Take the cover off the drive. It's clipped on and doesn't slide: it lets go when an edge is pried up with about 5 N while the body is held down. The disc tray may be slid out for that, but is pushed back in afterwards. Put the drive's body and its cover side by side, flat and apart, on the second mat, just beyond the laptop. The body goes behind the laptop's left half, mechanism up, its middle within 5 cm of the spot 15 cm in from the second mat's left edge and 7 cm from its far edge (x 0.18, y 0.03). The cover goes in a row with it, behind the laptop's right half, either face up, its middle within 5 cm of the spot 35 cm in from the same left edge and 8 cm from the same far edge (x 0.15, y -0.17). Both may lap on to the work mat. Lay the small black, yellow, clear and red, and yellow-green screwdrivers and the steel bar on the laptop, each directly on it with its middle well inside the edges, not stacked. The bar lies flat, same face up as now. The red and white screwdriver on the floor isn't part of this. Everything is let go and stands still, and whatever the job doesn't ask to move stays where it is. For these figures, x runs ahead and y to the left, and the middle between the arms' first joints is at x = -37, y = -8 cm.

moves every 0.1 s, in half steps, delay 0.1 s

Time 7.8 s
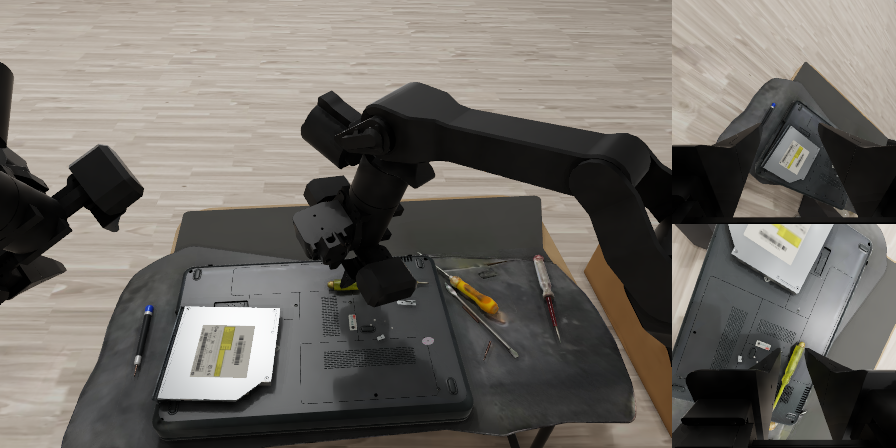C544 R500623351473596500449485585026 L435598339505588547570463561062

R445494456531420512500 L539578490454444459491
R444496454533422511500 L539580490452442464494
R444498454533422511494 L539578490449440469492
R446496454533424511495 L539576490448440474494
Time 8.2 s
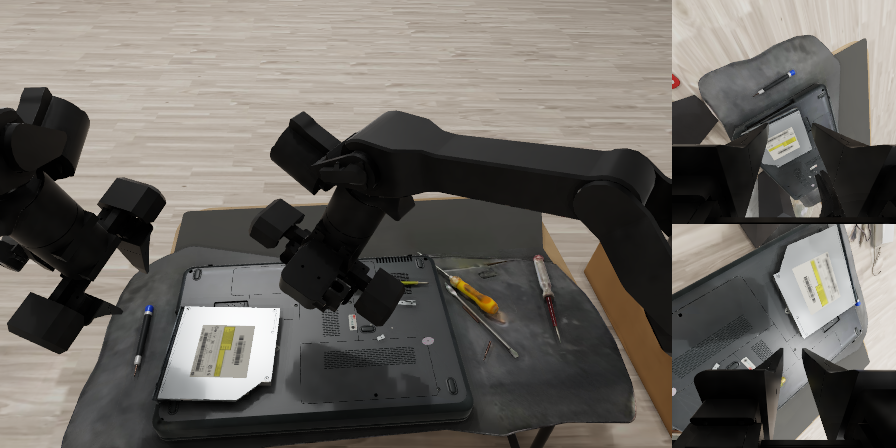C544 R489623342464593502415466541020 L442614336515597520529476593047

R458494465528440510500 L531558491459452483495
R470498476521458508500 L521542494470466490500
R484496490509480503500 L512518498486484496500
R495498497502494501500 L504506499498494499500
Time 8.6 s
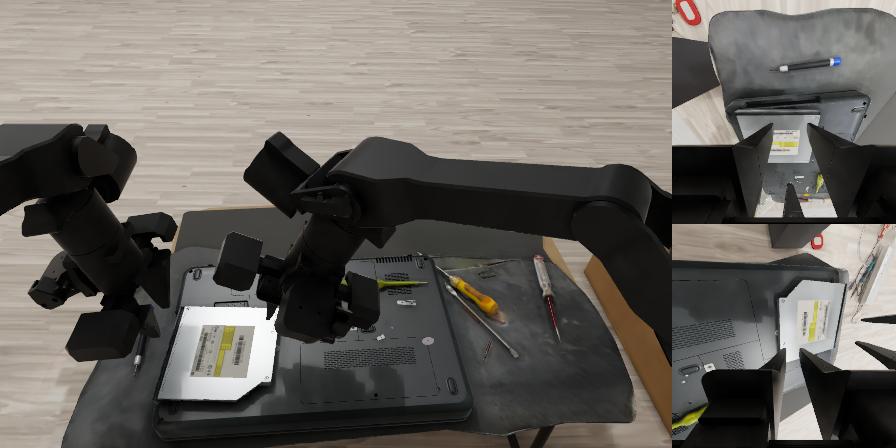C544 R481623335457590501410457501016 L448625334521598500498501600039

R500496500
hold
R499496498
R500496500
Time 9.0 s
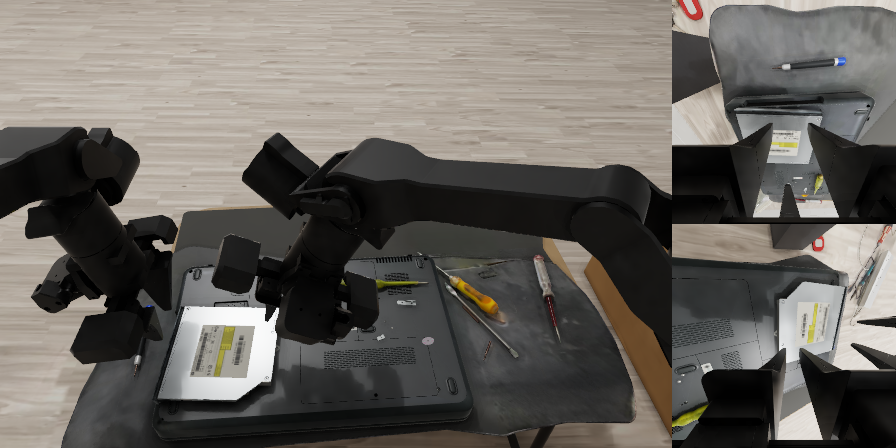C544 R481623335457590501410457500016 L448625334521598500497501600040

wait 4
R499518502 L493516504
R495536506500502500500 L485532507498504501500
R500550506 L483544505
R499550504 L487546504
R497538503 L495538504
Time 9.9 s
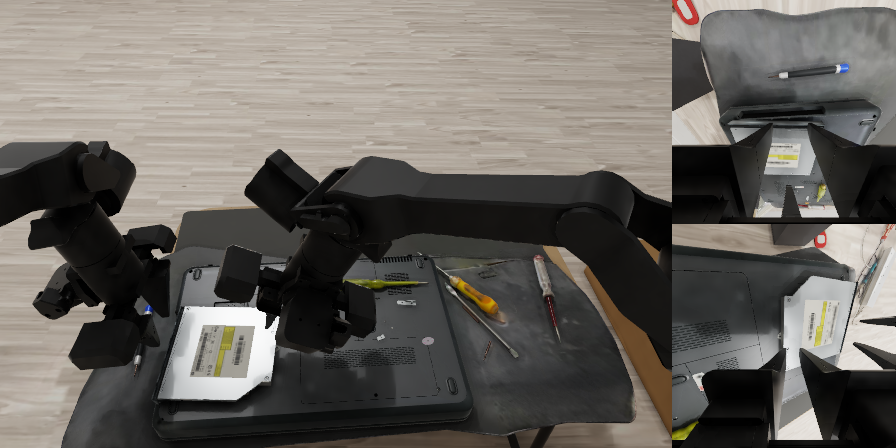C544 R481629336456590501410456500016 L445631335522598499499501600040

R492526502 L503530503
R489514499 L511514501
R487504500 L514506498
R499500498500508500500 L518500503500506500500
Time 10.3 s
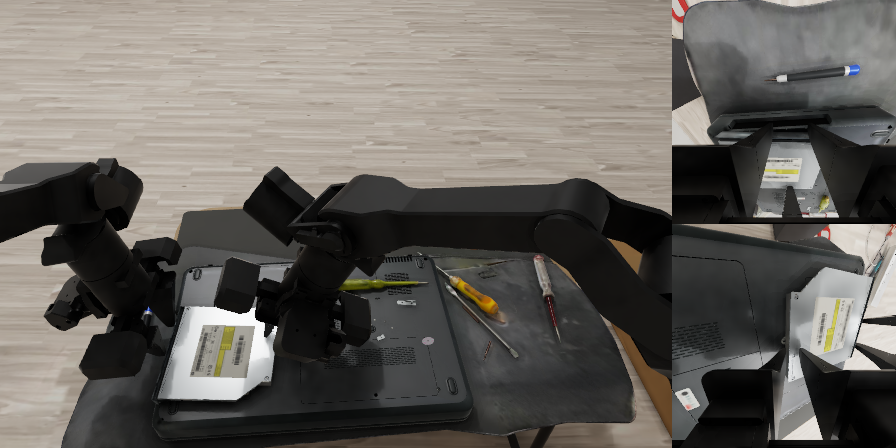C544 R479634336457590502410457500016 L446636335521598499499501600040

R511500497500514500500 L521500506500512500500
R521502494500518500500 L531500512502518499500
R527502492500518500500 L531500514500520500500
R529502491501520502500 L536500514500522500500
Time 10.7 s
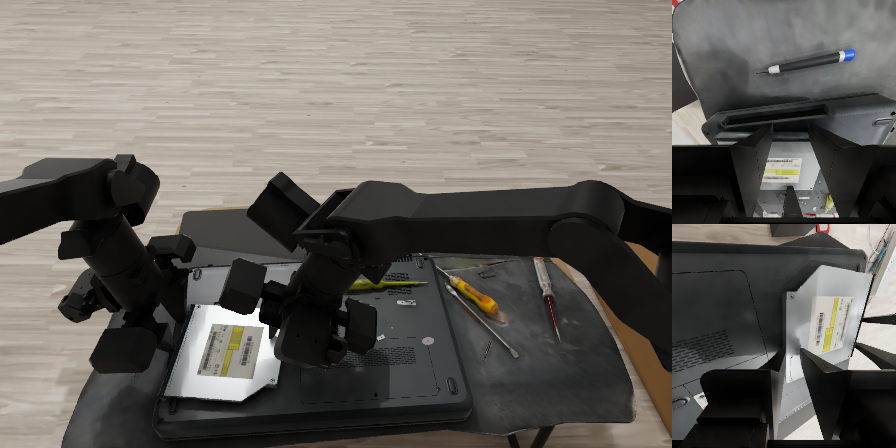C544 R482634335458590506410457509017 L450636337520598498507500600040

R529500491499522502500 L540498515499522498500
R528502489498522501500 L538500516500522500500
R527502492500522500500 L536500514500522500500
R521500494500518500500 L533498511499518498500
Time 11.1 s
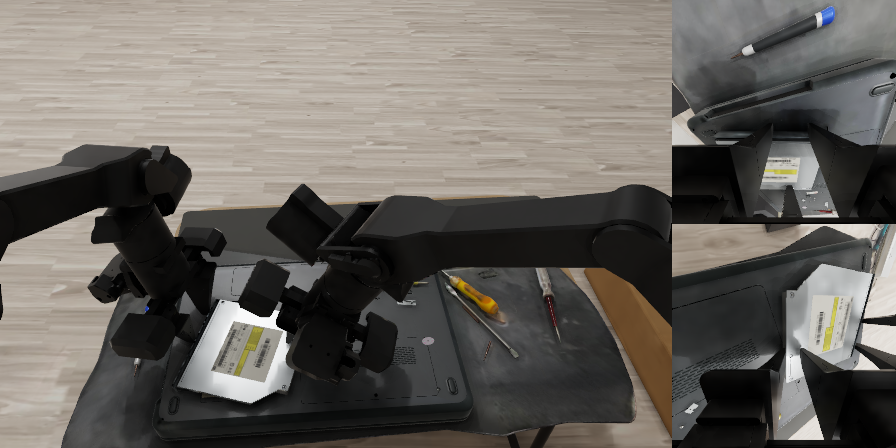C544 R488634333459590512412457522017 L456636340519598495522500598040

R519502494500514500500 L528500508499516498500
R519500494500508500500 L512498505499508498500
R519502492 L497496505
R511484497 L496474501500500500500
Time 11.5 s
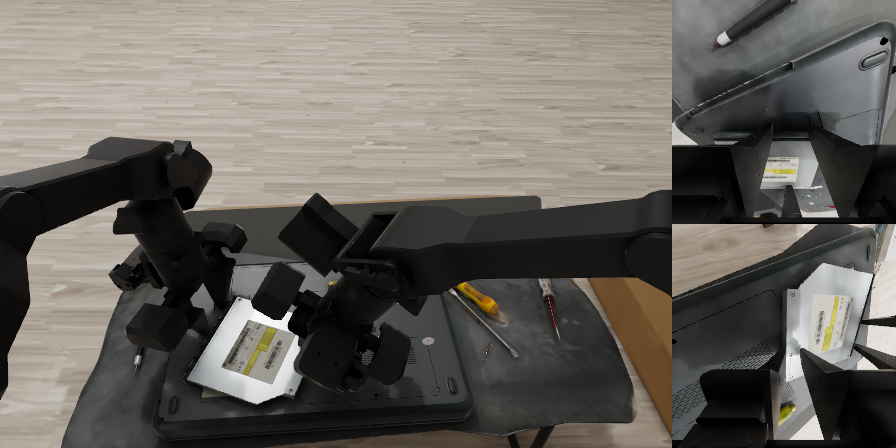C544 R492634332460590516415457529017 L460636342520598494530500595040

R506470498 L501456498
R494466502502500508495 L514456492502500508500
R483472505505500515495 L524470491504500513500
R489488503503500511500 L517486495503500511500
